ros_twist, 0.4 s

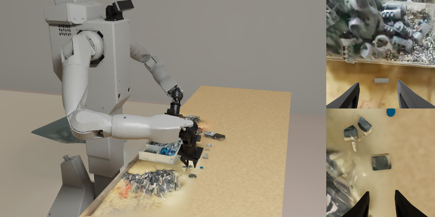R 601 -275 83, -1 32 -95, 100 -2 -1, 32. L 371 128 58, 5 -53 -84, -100 -9 0, 47. Camera 973 -1651 874, -33 88 -34, 94 35 0

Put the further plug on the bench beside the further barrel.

right_twist: {linear: {x: 0.000, y: 0.000, z: 0.000}, angular: {x: 0.00, y: 0.00, z: 0.00}}
right_gripper: {position: 0.033}
left_twist: {linear: {x: 0.001, y: 0.000, z: -0.021}, angular: {x: 0.00, y: 0.00, z: -0.01}}
left_gripper: {position: 0.046}
